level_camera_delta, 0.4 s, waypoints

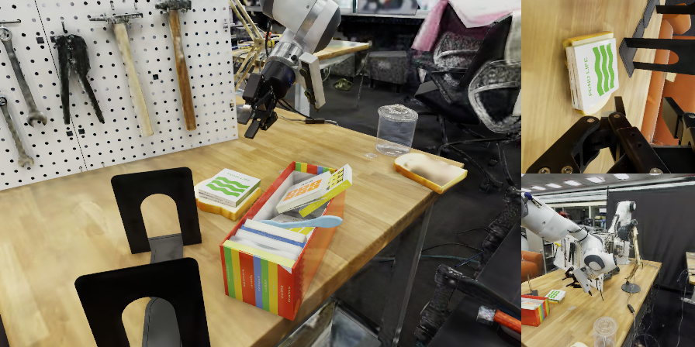R -36 263 676, -46 49 -74, -25 -87 -43, 42. Camera 393, -2 49 87, 100 3 0

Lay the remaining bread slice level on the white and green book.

R625453490496513501500
